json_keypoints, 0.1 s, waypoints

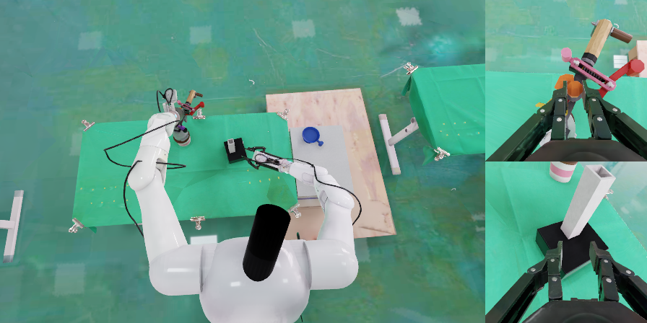R 516 -1 105, 46 74 -49, 89 -37 28, 38. L 711 317 228, 59 3 -81, 9 -100 2, 20. Camera 55 30 1415, 30 -1 -95, -3 -100 0
{"right": {"points": [460.3, -90.0, 164.1, 490.5, 9.5, 97.4, 541.5, -12.0, 113.5]}, "left": {"points": [640.0, 313.0, 324.9, 712.5, 297.4, 228.5, 708.9, 336.8, 227.6]}}

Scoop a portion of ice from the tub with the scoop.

{"right": {"points": [459.5, -89.6, 164.0, 489.6, 9.9, 97.2, 541.1, -11.8, 113.5]}, "left": {"points": [642.3, 313.9, 346.1, 714.3, 308.8, 249.7, 712.5, 328.7, 249.4]}}
